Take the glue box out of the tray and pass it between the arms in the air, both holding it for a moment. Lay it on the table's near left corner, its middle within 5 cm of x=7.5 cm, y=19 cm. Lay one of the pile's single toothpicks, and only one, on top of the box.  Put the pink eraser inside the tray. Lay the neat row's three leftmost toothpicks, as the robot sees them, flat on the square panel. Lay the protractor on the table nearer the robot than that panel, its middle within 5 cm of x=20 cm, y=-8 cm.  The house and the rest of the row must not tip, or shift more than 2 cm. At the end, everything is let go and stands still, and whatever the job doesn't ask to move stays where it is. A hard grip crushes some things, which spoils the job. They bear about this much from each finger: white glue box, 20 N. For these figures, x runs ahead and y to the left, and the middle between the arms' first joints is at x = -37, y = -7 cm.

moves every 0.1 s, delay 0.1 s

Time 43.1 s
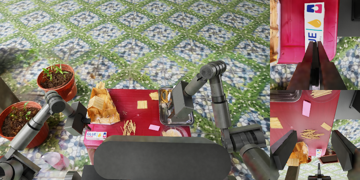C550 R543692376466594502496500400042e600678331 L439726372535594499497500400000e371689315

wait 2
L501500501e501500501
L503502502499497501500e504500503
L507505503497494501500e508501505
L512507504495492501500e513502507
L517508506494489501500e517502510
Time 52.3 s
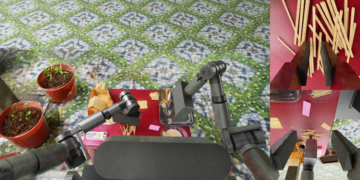C550 R543692376466594502496500400042e600678331 L489744384500600500598500480013e428680335

L500503500
L500503500
L500503499
L499503499
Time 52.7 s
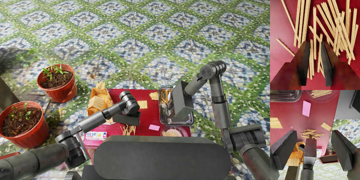C550 R543692376466594502496500400042e600678331 L489745384500600500598500480013e428680335

L499502500
L500502500
L500500500
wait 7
L500501500500500500495
L500501500500500500495
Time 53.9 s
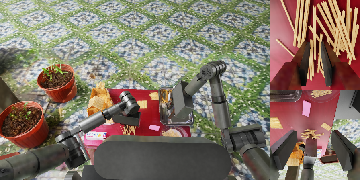C550 R543692376466594502496500400042e600678331 L489745384500600500598500480011e428680335

L500501500500500500495
L500501500500500500495
hold
hold
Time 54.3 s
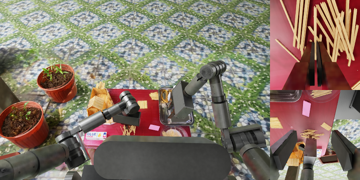C550 R543692376466594502496500400042e600678331 L489745385500600500598500480002e428680335

hold
hold
L500501499500500500507
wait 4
L499490500
L500480500
L493466501
L486457501
L491473503
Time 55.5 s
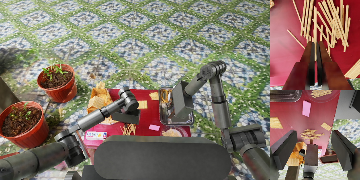C550 R543692376466594502496500400042e600678331 L487736383499600499598501479002e427679337

L498492502
L500500500
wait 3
L498501500500501500500e498501500
L491503499500505500500e492504498
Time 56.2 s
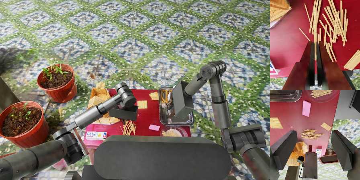C550 R543692376466594502496500400042e600678331 L485731384499600500598501479002e425677338

L482505497500509500500e484507496
L474508495499513499500e476510494
L467510494499516499500e469512492
L462510492500518500500e465513490
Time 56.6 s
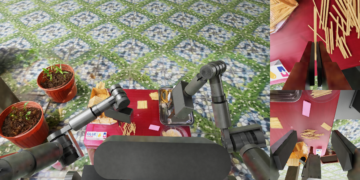C550 R543692376466594502496500400042e600678331 L478733383501600500593499463002e418680337

L458509489500520500500e461513488
L456508487500521500500e459512486
L454507486500522500500e458511484
L457505485501522500500e460508484
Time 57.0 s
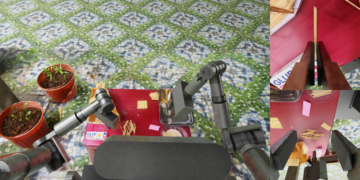C550 R543692376466594502496500400042e600678331 L461736379501600500576499434002e402685332

L459504484501520501500e462506484
L464503485500518501500e468504485
L470502487500515501500e473502487
L478501489500511501500e480501490
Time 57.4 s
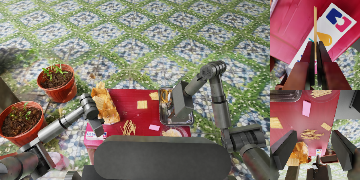C550 R543692376466594502496500400042e600678331 L446737374501600500552500415002e388688327

L486500493500506501500e488500494
L494500498e495500498
hold
hold
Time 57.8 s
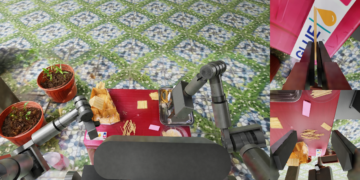C550 R543692376466594502496500400042e600678331 L441737372500600500546501411002e383688325

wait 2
L499505500e499502498
L498513499e499505494
L498514498e499506493
L499508498e499503496
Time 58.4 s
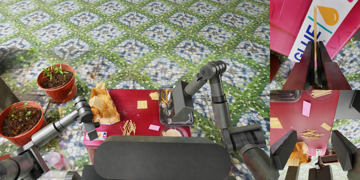C550 R543692376466594502496500400042e600678331 L441740371500600500545500411002e383689324

L500502499
hold
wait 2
L500500500500500500514
L500500501500500500514
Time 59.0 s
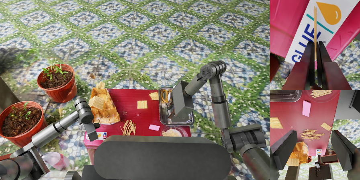C550 R543692376466594502496500400042e600678331 L440741371500600500546500411006e383689323

L500500500500500500505
hold
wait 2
L500488500
L500475500
